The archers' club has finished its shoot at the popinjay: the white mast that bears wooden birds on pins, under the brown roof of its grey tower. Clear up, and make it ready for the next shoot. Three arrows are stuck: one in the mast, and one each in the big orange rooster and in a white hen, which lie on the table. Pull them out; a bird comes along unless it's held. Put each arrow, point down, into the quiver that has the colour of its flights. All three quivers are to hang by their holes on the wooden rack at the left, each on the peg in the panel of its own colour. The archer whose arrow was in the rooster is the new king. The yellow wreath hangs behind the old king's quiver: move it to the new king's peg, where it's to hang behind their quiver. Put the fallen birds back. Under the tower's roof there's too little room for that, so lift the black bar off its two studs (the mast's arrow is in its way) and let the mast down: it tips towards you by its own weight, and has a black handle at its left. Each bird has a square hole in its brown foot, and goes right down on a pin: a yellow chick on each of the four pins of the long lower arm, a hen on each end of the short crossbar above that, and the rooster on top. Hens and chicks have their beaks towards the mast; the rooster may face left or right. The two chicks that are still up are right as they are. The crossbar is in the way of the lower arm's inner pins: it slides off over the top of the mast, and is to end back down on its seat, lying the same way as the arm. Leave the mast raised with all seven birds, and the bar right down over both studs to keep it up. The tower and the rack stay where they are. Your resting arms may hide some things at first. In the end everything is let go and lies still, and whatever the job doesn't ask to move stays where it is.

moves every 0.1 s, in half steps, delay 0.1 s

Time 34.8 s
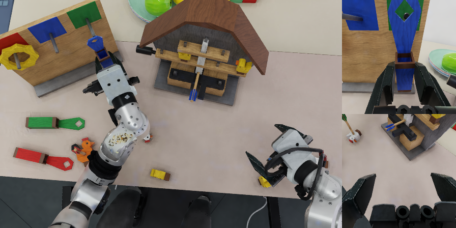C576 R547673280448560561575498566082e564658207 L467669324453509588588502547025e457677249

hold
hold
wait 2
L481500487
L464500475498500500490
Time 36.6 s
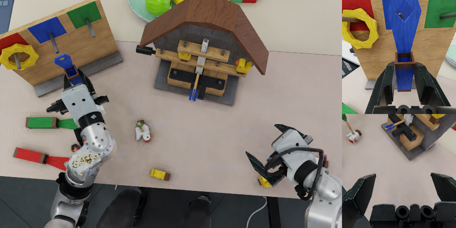C576 R547673280448560561575498566082e564658207 L450669314455512588589506545025e445682242

L485506515
L489506511
L492502507
L496500504
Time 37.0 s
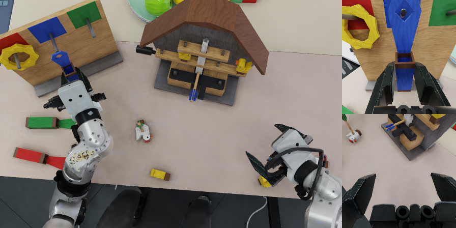C576 R547673280448560561575498566082e564658207 L449670315454513588589506545025e444682242

L496500504
L496500504
hold
hold
hold
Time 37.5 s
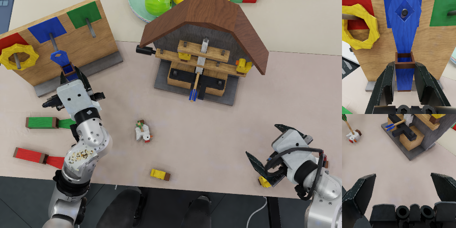C576 R547673280448560561575498566082e564658207 L448670315455514588589506545025e444681242

hold
hold
L500500502500502500490
hold
L500502504
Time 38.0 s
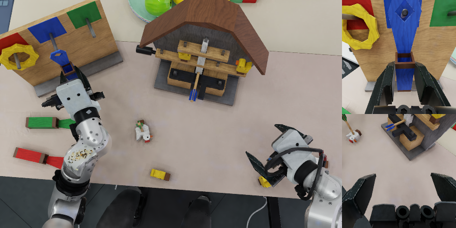C576 R547673280448560561575498566082e564658207 L448670316455514588589506544025e444681242

L498502506
L497502508
L496500506
L496500506
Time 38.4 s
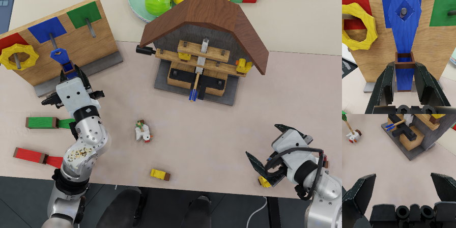C576 R547673280448560561575498566082e564658207 L448670317456514589590505544025e444681243

L496500506
L495502510
L493502513
L491502515
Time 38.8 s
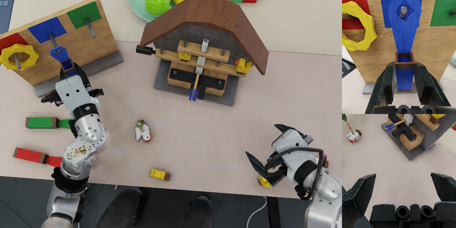C576 R547673280448560561575498566082e564658207 L448671318456515589590505544025e443681243

L489500515
L491500513
L491502513
L491506513
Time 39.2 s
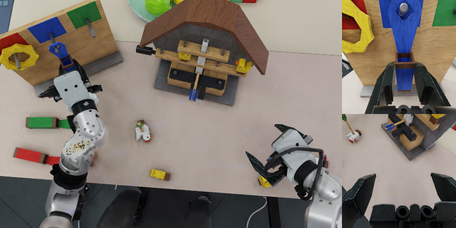C576 R547673280448560561575498566082e564658207 L447671321457515589590505543025e443680244

L491506511
L492502507
L496500502
hold
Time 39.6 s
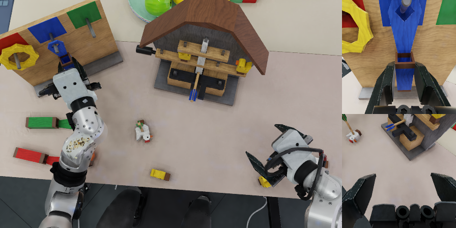C576 R547673280448560561575498566082e564658207 L446672322456515589590505544025e443680245

hold
L498498500500500502518
L498498500500500502518
L498498500500500502515
hold
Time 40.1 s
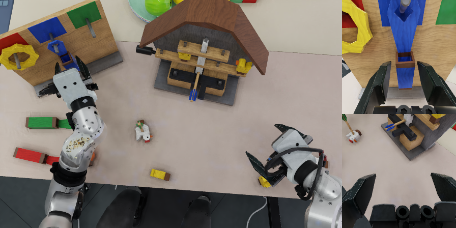C576 R547673280448560561575498566082e564658207 L446672322456515589590505543041e442680245

hold
hold
hold
L510496477
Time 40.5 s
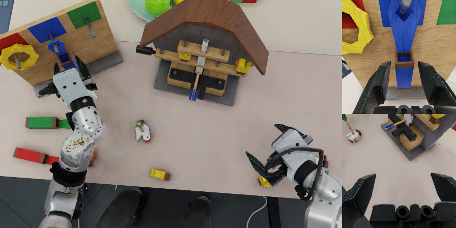C576 R547673280448560561575498566082e564658207 L445672322456514589590506544041e442680244

L520494452
L514498443495508508500
L504506446487514517500
L485514457480520526500
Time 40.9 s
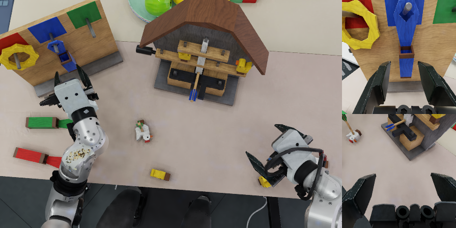C576 R547673280448560561575498566082e564658207 L446671314458514590590512541041e440681240

L475520464476522528500
L470522468474524532500
L470524468472524530500
L470524470472522530500
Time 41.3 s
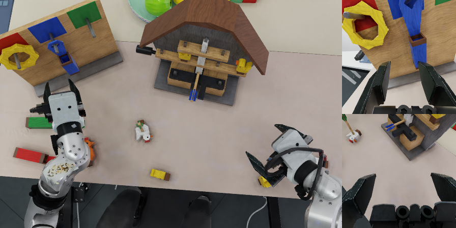C576 R547673280448560561575498566082e564658207 L439674307466518592590535527041e429679235

L468524470472522528500
L470524476470522528500
L470524480470522526500
L475524486468522524500
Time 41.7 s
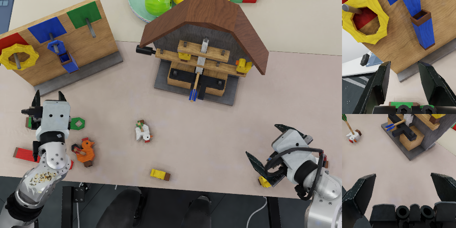C576 R547673280448560561575498566082e564658207 L433677303474527593584554507041e419672231

L477524490466522523500
L482522497463522521500
L480524502463520519500
L484526503461518517500
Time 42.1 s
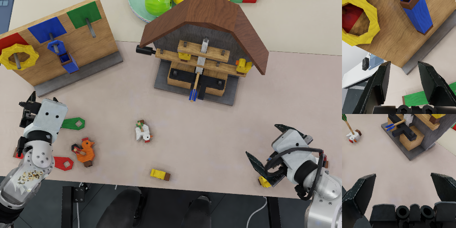C576 R547673280448560561575498566082e564658207 L429679301482542589573566484041e412661232

L484528501461518517500
L486526501459518515500
L486526497459516517500
L488522499459516517500
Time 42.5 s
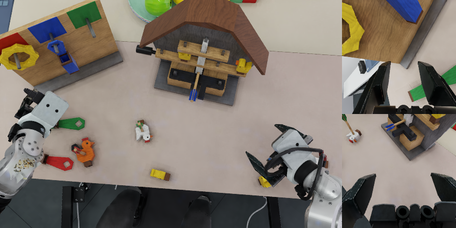C576 R547673280448560561575498566082e564658207 L428681301489559580562567460041e410650235

L487526493457514517500
L485528489455512517500
L485528487453512518500
L485526485453510518500
